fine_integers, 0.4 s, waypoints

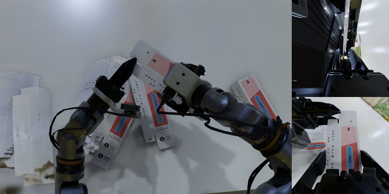R 335 -50 151, 53 51 -68, 79 -59 18, 74. L 373 34 172, 73 -66 20, 25 -1 -97, 22. Camera 102 13 916, 25 -1 -97, -3 -100 0
33471,-5009,15089,-23651,-13121,-11517,7373,37254,3436,17157,-5342,15353,-17412,2190

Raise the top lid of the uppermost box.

33470,-5005,15097,-23671,-13123,-11512,6388,39034,3526,17452,-5943,14889,-16906,0
